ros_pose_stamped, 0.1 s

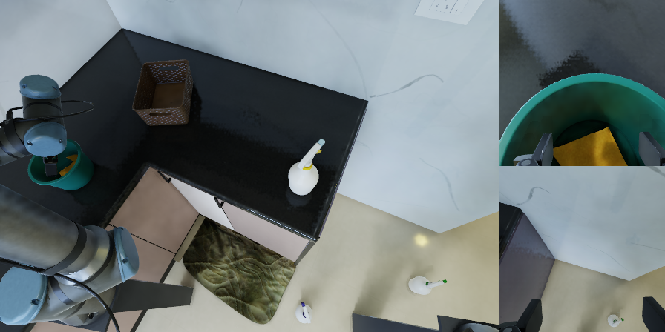R 379 -553 436, 47 -1 -88, 0 -100 1, 88. L 334 729 89, -30 47 -83, 85 53 0, 78. Camera 62 -2 771, 44 13 -89, 14 -99 -7
right_pose: {position: {x: 0.3787, y: -0.5533, z: 0.4365}, orientation: {x: 0.970, y: -0.001, z: 0.242, w: 0.004}}
right_gripper: {position: 0.0876}
left_pose: {position: {x: 0.3341, y: 0.7288, z: 0.0892}, orientation: {x: -0.464, y: -0.836, z: -0.141, w: 0.257}}
left_gripper: {position: 0.0779}

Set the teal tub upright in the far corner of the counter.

right_pose: {position: {x: 0.3787, y: -0.5532, z: 0.4365}, orientation: {x: 0.970, y: -0.001, z: 0.242, w: 0.004}}
left_pose: {position: {x: 0.3342, y: 0.7288, z: 0.0942}, orientation: {x: -0.464, y: -0.836, z: -0.141, w: 0.257}}
left_gripper: {position: 0.0783}
